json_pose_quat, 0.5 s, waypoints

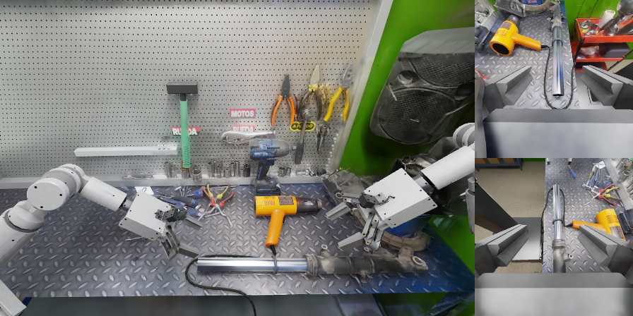R 461 -242 218, 2 67 -74, 100 -2 1, 74. L 492 105 144, 1 -76 -65, -100 -1 0, 74. Base. Camera 103 -1 681, 83 0 -56, 0 -100 0
{"right": {"position": [0.461, -0.242, 0.218], "rotation": [0.251, -0.665, -0.654, -0.260], "gripper": 0.074}, "left": {"position": [0.492, 0.105, 0.144], "rotation": [0.294, 0.644, -0.641, 0.297], "gripper": 0.074}, "base": [0.000, 0.000, 0.000]}

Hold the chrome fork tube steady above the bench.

{"right": {"rotation": [0.251, -0.665, -0.654, -0.261]}, "base": [0.025, -0.002, 0.001]}
